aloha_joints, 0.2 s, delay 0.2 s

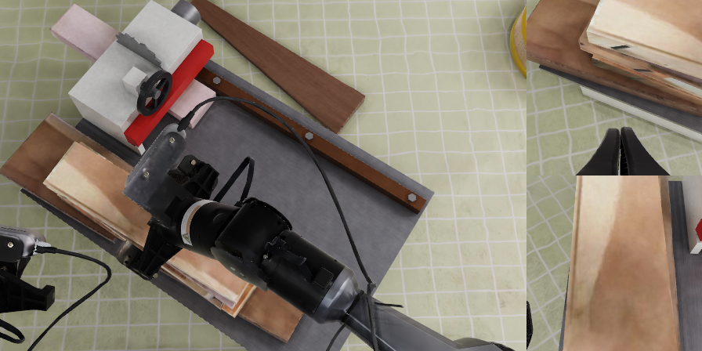R joints 54 112 -104 3 43 -6, 310 155 229, 36 61 -71, 86 -51 0, 96. L joints 16 52 -52 -23 59 34, 249 296 248, 64 -14 -76, -21 -98 0, 0. Camera 88 11 934, 36 0 -93, 0 -100 0
[0.281, 0.904, -0.909, -0.403, 1.024, 0.601, 0.00, 0.938, 1.956, -1.820, 0.061, 0.746, -0.107, 0.98]

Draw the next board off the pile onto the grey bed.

[0.281, 0.904, -0.909, -0.403, 1.024, 0.601, 0.00, 0.940, 2.001, -1.847, 0.049, 0.790, -0.100, 1.00]
